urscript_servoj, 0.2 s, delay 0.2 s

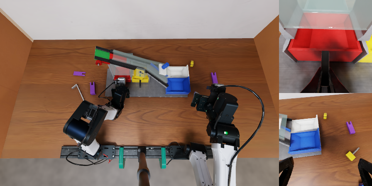R joints -10 46 46 -41 0 0, 258 -295 237, 75 -13 -65, -18 -98 0, 96. L joints -26 107 32 41 -21 -14, 392 126 42, 85 -1 -53, -1 -100 0, 10. Camera 49 9 891, 32 1 -95, 0 -100 -1
servoj([-0.1802, 0.7961, 0.8050, -0.7222, -0.0077, 0.0017]) # right
rq_move(0) # right
servoj([-0.4536, 1.8653, 0.5503, 0.7082, -0.3729, -0.2477]) # left
rq_move(229) # left

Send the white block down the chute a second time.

servoj([-0.4548, 1.8696, 0.5512, 0.7230, -0.3722, -0.2509]) # left
rq_move(173) # left
